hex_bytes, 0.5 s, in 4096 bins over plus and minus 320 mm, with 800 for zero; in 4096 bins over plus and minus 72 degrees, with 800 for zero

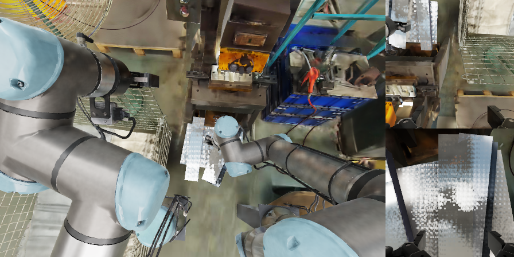R 95 862 201, 2 100 -1, 93 -2 -36, 88. L -164 401 274, 6 86 50, -100 2 10, 87. Camera 931, -4 94 33, 100 4 0

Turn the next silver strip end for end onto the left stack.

8128048898018027F1000800800800800800800009
